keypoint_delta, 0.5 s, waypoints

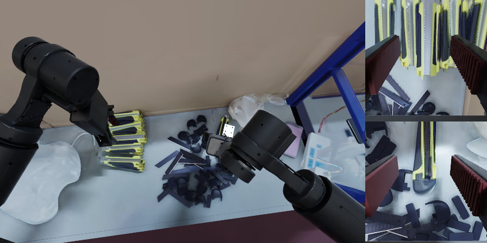R 125 649 189, 11 91 39, 96 0 -29, 57. L -219 599 196, 0 100 0, -8 0 100, 56. Camera 723, -1 93 36, 100 1 0

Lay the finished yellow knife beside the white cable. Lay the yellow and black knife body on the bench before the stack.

R501512506505501498496501500 L505512500503500498502501507
